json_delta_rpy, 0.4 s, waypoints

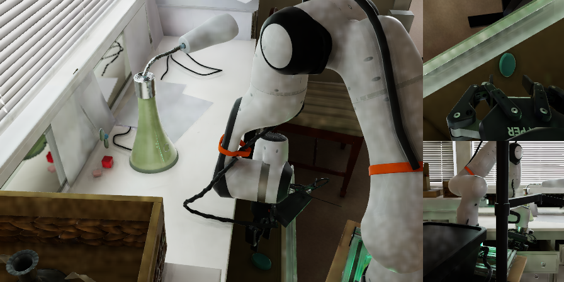R 319 -192 -174, -5 15 -99, 18 97 14, 62. Camera 106 516 766, 36 -70 -62, -89 -46 0

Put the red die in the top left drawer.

{"arm": {"position": {"x": -7.2, "y": 17.8, "z": 189.3}, "rotation": {"roll": -2.1, "pitch": -4.3, "yaw": -10.8}, "grip": 0.70}}
